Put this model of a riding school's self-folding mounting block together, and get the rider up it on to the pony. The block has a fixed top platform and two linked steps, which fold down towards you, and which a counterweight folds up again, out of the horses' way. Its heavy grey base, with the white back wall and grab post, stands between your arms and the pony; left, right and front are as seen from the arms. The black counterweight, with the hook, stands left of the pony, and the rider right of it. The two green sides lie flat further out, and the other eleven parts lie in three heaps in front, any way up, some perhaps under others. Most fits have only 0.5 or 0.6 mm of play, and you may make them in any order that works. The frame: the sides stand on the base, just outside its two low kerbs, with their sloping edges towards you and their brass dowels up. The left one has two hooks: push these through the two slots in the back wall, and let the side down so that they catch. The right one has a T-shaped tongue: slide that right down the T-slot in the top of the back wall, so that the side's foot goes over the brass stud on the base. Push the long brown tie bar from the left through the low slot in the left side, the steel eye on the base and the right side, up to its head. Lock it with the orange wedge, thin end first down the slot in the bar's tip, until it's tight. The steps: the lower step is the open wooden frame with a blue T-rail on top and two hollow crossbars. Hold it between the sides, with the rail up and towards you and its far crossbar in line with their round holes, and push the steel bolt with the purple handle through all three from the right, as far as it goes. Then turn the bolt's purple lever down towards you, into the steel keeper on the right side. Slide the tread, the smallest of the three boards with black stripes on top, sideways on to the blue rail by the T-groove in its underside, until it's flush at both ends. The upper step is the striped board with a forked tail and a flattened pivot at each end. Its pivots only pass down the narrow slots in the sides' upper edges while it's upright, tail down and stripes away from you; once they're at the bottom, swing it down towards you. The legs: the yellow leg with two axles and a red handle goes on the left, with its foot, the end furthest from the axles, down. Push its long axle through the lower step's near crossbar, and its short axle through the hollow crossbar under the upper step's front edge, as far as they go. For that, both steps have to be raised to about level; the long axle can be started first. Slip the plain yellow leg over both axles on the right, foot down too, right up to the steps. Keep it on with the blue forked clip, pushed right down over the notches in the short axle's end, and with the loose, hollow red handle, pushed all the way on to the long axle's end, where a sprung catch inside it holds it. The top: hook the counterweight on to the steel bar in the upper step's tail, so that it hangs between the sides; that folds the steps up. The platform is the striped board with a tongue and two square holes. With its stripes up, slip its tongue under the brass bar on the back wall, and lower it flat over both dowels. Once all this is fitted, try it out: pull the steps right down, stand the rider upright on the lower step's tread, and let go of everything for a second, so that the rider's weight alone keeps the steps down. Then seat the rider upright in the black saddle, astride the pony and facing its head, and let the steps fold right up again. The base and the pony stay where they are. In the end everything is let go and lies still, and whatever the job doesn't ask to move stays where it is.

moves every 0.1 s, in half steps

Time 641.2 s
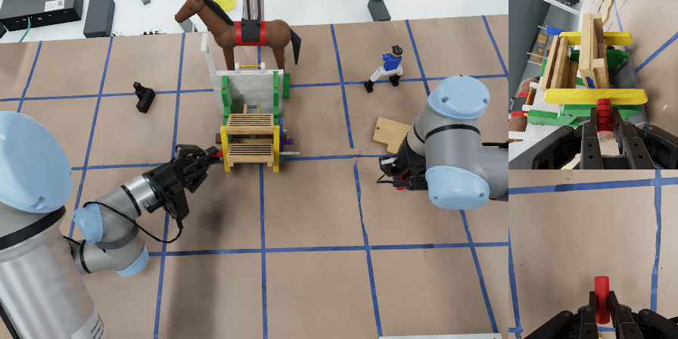C565 R580683327506600500400506505017 L473674342573530562499590457020

R422498537523578517490
R419496536522578519490
R417494536522580522490
R416494534518580524490
